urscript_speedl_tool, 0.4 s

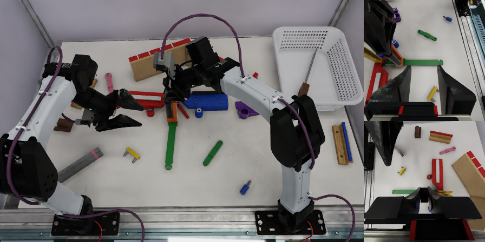R -77 764 530, -86 51 6, 7 0 100, 20. L -151 725 432, 64 77 -5, -8 0 -100, 50. Camera 929, -3 87 50, 100 3 0

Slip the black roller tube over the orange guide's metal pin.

speedl(in_tool([-0.019, -0.003, 0.008, 0.00, 0.00, 0.01]), a=5) # right
rq_move(255) # right
speedl(in_tool([0.000, 0.000, 0.000, 0.00, 0.00, 0.00]), a=5) # left
rq_move(111) # left
